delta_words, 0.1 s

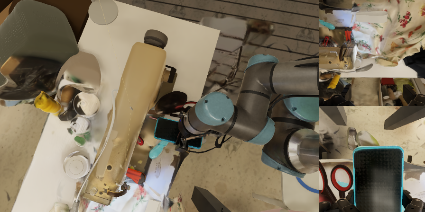R 70 791 43, -19 97 -14, -24 -18 -95, 80. L -97 402 -275, -46 87 16, -30 2 -95, 88. Camera 841, 0 98 18, 100 0 0

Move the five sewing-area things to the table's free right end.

R right 15 up 16 away 6 tipnear 2 tipleft 3 close 41
